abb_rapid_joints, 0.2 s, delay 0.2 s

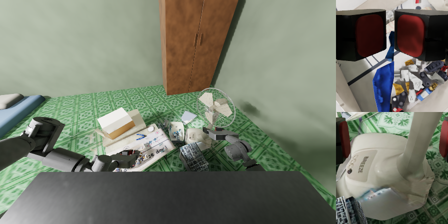R joints 102 -90 73 85 -14 -52 -157, 693 -422 153, 73 -2 -68, -2 -100 2, 106. L joints -145 -65 29 106 -4 -74 68, 496 324 83, 60 -4 -80, -11 -99 -4, 2. Torso joints 266. Base. Camera 134 -1 952, 71 1 -70, 0 -100 -1
T_ROB_R: MoveAbsJ [102.1,-89.8,72.6,84.6,-13.8,-51.9,-157.3], vmax, fine, tool0;
T_ROB_R: g_MoveTo 106.0;
T_ROB_L: MoveAbsJ [-145.4,-64.9,29.1,105.8,-3.8,-73.8,68.1], vmax, fine, tool0;
T_ROB_L: g_MoveTo 2.2;
Set_torso [266.4];
Set_base [0.0,0.0,0.0];

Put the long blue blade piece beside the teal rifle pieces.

T_ROB_L: MoveAbsJ [-146.9,-65.2,27.5,107.4,-5.4,-74.6,70.8], vmax, fine, tool0;
T_ROB_L: g_MoveTo 0.0;
